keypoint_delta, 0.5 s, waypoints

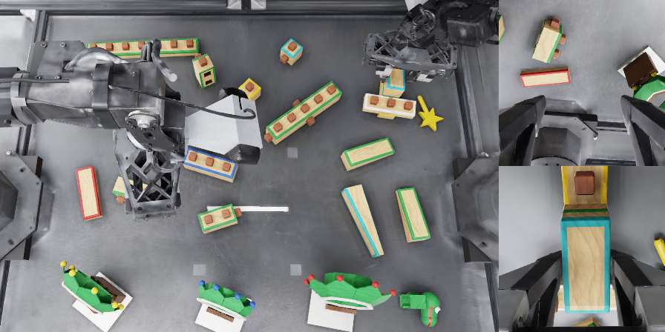R 278 761 401, 0 100 0, 99 0 -17, 31. L -124 558 152, -18 98 -8, 16 -5 -99, 56. Camera 806, 0 96 29, 100 0 0

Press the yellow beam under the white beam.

R500500500490500502511500498 L500500500501500496499500505
